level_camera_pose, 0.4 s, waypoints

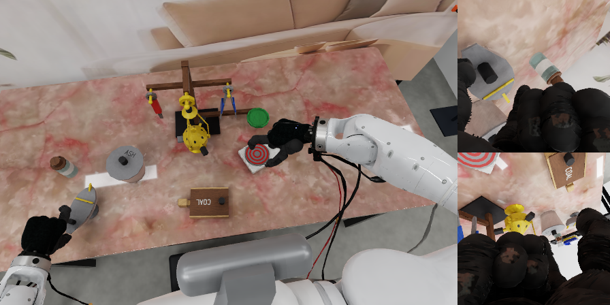R 92 684 301, -59 64 -49, 64 0 -77, 49, tips -1 -115 203, 1 -180 202, 8 -122 130, 21 -121 123, 31 -118 111. L -507 814 135, -8 95 31, -17 -32 93, 59, tips -24 106 193, -20 182 197, -1 122 125, 9 123 120, 18 125 100. Camera 914, 0 91 41, 100 0 0
R523671325441564451564500423049t500500500i500500500m500500500r500500500l500500500 L373703284492595531483468593059t500500500i500500500m500500500r500500500l500500500

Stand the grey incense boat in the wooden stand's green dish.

R523671325441564451564500423052 L377704289485598512452482586072t492494500i494507501
